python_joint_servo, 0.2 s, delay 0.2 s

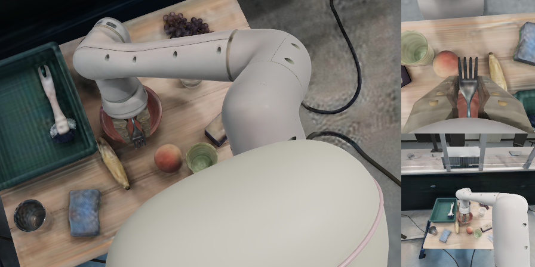R joints 3 47 47 76 -13 86 -125, 493 31 153, -41 4 -91, 10 99 0, 26. Camera 122 33 1277, 27 -12 -96, -41 -91 0
arm.servo_j([0.060, 0.814, 0.821, 1.323, -0.226, 1.500, -2.178])
arm.gripper.move(0.026)

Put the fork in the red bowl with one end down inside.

arm.servo_j([0.087, 0.830, 0.775, 1.348, -0.214, 1.449, -2.194])
arm.gripper.move(0.000)
